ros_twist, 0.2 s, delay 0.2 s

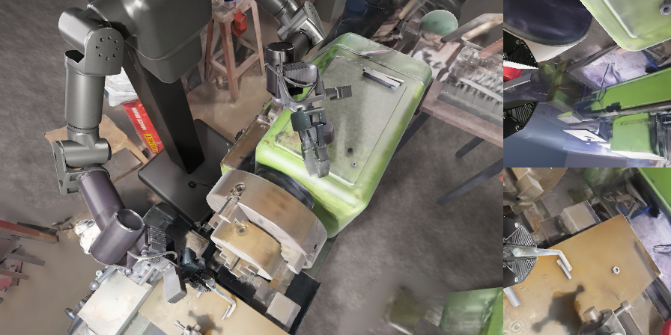R 512 -443 -150, 56 8 -83, -32 -90 -30, 10. L 576 -65 130, 70 -48 -53, 52 -17 84, 39. Camera 661 -423 833, -28 33 -90, 76 65 0

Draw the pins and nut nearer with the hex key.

right_twist: {linear: {x: -0.082, y: -0.013, z: 0.014}, angular: {x: -0.01, y: 0.13, z: 0.00}}
right_gripper: {position: 0.000}
left_twist: {linear: {x: 0.000, y: 0.000, z: 0.000}, angular: {x: 0.00, y: 0.00, z: 0.00}}
left_gripper: {position: 0.040}
